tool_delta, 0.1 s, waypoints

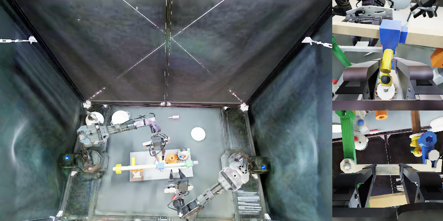R 73 1083 160, -13 27 95, -98 -15 -9, 35. L -13 1048 222, 21 48 -85, -97 -2 -25, 17. Camera 1256, 2 90 45, 100 -2 0

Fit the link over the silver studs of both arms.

R502500501500499498465 L499500503499501501486
